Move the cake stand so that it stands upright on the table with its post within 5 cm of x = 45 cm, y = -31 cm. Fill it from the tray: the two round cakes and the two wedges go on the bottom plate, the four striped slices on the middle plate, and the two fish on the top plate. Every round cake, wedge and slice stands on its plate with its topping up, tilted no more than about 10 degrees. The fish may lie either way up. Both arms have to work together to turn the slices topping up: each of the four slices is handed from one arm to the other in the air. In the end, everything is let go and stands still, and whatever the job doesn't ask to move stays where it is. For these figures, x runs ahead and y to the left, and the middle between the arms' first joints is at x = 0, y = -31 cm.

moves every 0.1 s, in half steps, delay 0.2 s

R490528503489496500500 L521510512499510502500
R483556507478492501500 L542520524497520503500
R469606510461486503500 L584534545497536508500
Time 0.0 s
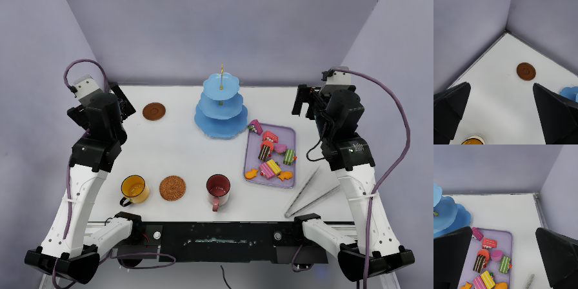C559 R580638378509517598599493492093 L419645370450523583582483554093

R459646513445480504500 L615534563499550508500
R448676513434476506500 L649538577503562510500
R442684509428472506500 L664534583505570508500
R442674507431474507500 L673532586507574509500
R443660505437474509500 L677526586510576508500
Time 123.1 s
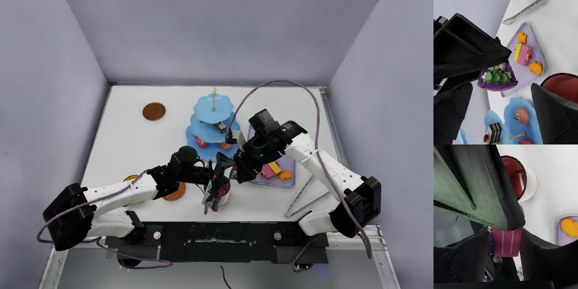C559 R525692333434574483528544585040 L521690335596528499474588461087

L504490501
L502492501
L501494503
L501496503
hold
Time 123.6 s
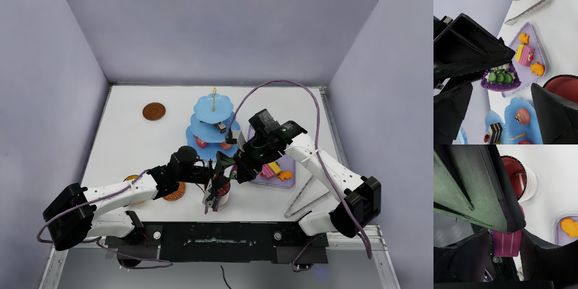C559 R525692333434574483528544585040 L521688336597526500476589460087

hold
hold
L500500500500500500460
L500500500500500500460
L500502500500500500460
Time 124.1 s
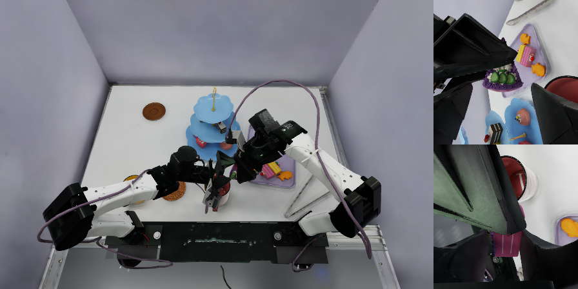C559 R525692333434574483528544585040 L522688336597525500477589460082

L500496500503500499460
L500496500503500499460
L500496500503500499460
L499496502503500499460
L499496502503500499460
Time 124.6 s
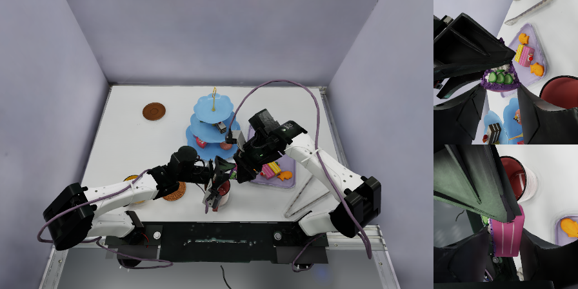C559 R525692333434574484528544585040 L521689336597526500476588459046

hold
L500496500
L501496498
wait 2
R503500499
R511490504500500500516
R523480508502500501516
R538468514500500500516 L499496502
R547456523500502500500 L497502501497498501490
R569468544504510484493 L485502507483486505490
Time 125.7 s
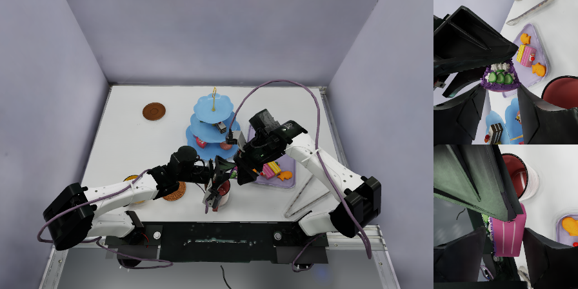C559 R526692333435574482528545585054 L522688336597525500477589460046

R587490559503518469493 L472498513472474507490
R600532587505534451494 L445506533448448509490
R611568617511546436500 L425520549426428509490
R604612618510554425500 L407544564410412508490
R593638619512558419500 L392566576401400504490
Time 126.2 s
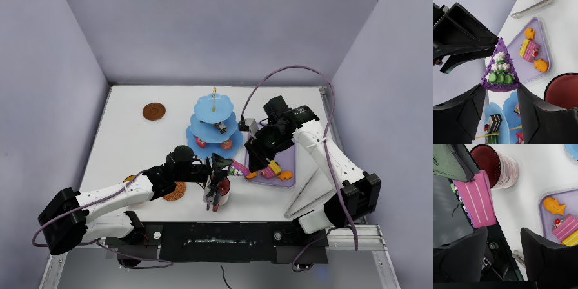C559 R537689343441580490542541581048 L518684338597524510484586451046

R571652611519556424500 L384600569399396502490
R554658603521554429500 L382620555403396499490
R534626589527544448500 L393618542414400492490
R522594585533536463500 L400620536422404487490
R518552568532526477500 L411606527435408481490
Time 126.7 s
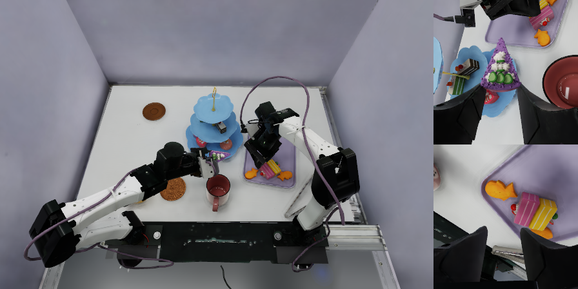C559 R550716358479598500574516565048 L502690351582534546523553419046

R514524554526518486500 L421592525446410474490
R512510536519512490500 L437586509453416470490
R513506524512508491500 L449582499461420467490
R514506516508508490500 L461574490469424468490
R515506512507506492500 L468568488473428469490
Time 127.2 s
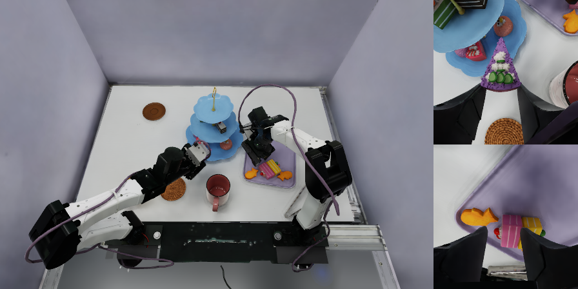C559 R550725366489599512581502558048 L489703356558544569568521429046

R515506512505506491500 L470554494480438474490
R512506509505504493500 L471542498487446478490
R508502507504504495500 L473534499490460486490
R505502504 L477530498493472491490
L479532499494482498490
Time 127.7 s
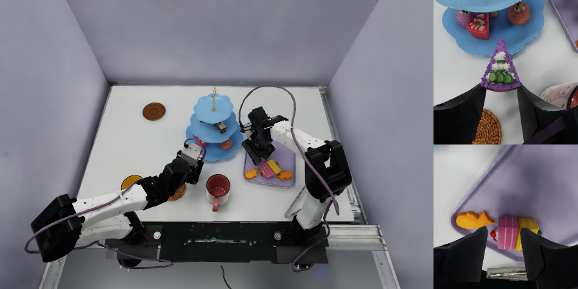C559 R552726367492599514583499556048 L487710354541544580589501454046

L480534497493488502490
L481534493494492504490
L481536493494492506490
L483532494494494506490
L491520497496496505490
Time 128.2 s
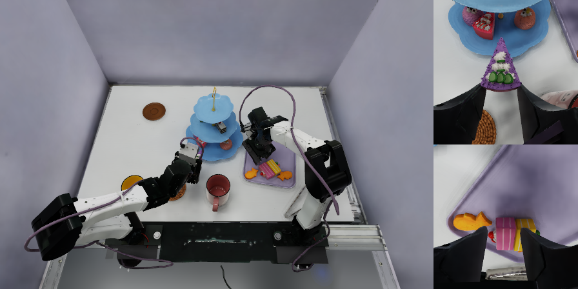C559 R552726368493599515583497555048 L485710355536543583592497461046

L496508499
hold
hold
hold
hold
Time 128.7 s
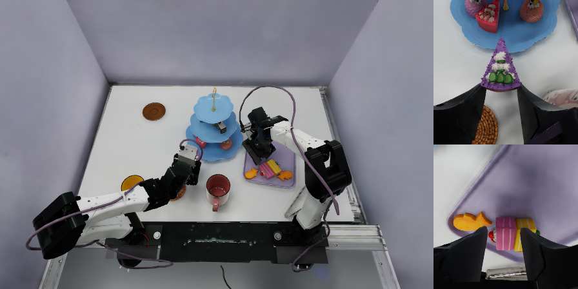C559 R552726368493599515583497555048 L484713354533545583593498464046

hold
R504504501 L504498506500502500490
R506508502501502503500 L509492512503502499490
R509518505501504504500 L520482526505504498490
R512524509502504505500 L536468541508508495490
R509532512502504505500 L542462554512508491490
R504542512 L550452563515508488490
R501540509 L552450563515508488490
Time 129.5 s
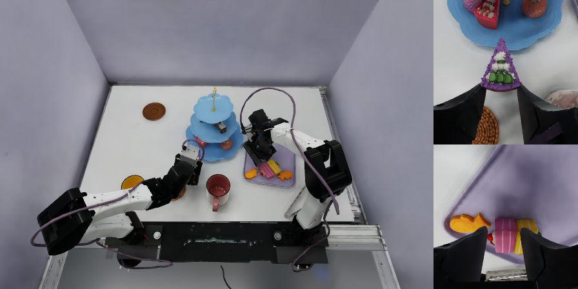C559 R554729367493599515584497554048 L484716356532547582593500463046

R500536506 L552454563515508488490
R501520503 L550460563514508490490
R502508501 L545466563514508490490
R506500496 L543470562512506490490
R508496490503498503500 L541472564512506490490
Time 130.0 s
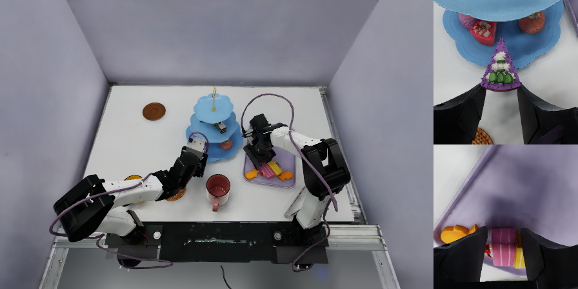C559 R554735366493599515584498554048 L490717364533546583593501463046

R509498488 L540470566512506490490
R509500486 L540470566512508490490
R509500488 L540470561512508490490
R509500488 L541470557512508490490
R509500488 L538476548512508490490
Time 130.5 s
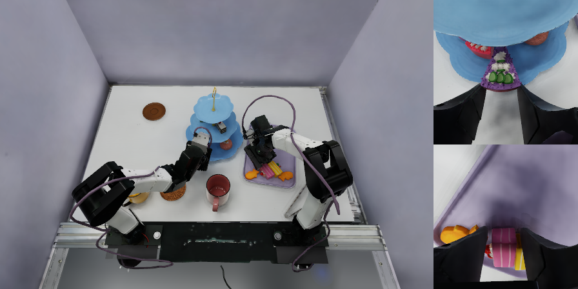C559 R554735366491598518584498553048 L493720373533546583593501463046

R509500488 L536480541512508490490
R509500488 L532484535512508491490
R509500488 L531486532512508491490
R509500488 L529488532512506491490
R508500490 L528488534512506490490
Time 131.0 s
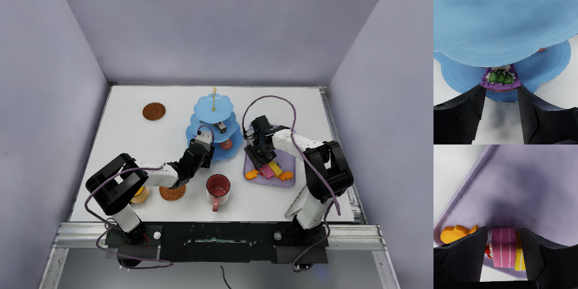C559 R554735366491598518585498553048 L496724377533545583592501462046

R506500494 L527486531512506490490
R504500495 L525486530512506491490
R503500497 L523484525509506493490
L520484522506506494490
L506490513503502497490
